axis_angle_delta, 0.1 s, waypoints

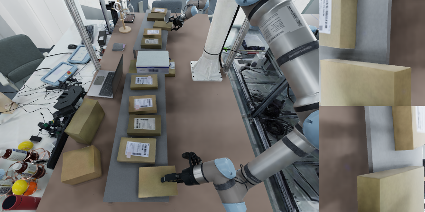R 332 -590 110, 79 -13 -59, 58 -10 81, 87. L 342 935 107, 72 7 -69, -69 -6 -72, 88. Camera 376 1055 918, 2 -58 -81, -100 -3 0

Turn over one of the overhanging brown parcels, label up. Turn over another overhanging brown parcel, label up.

right position: 0.0 -0.1 0.2; rotation: -0.14 -0.98 -0.12 0.9; gripper: 4.7
left position: 0.1 0.0 0.6; rotation: -0.18 -0.98 -0.08 0.8; gripper: 4.7
